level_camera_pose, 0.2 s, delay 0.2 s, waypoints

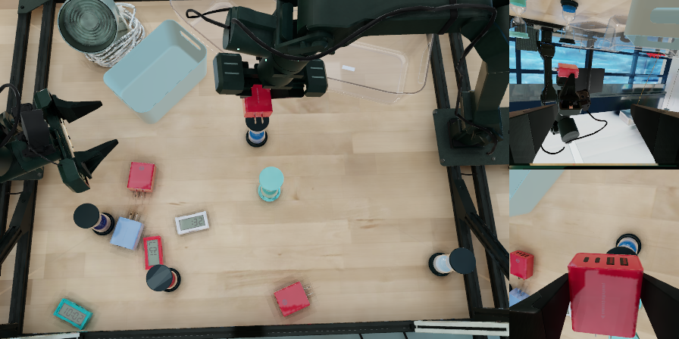R 11 724 342, -32 95 1, 94 31 12, 50. L -257 736 289, 90 6 44, -44 11 89, 80. Camera 909, 1 96 27, 100 -1 0
R503681335468595501594531512050 L436684322590506544456511589080

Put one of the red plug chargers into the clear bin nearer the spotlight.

R488696388464591521575542449008
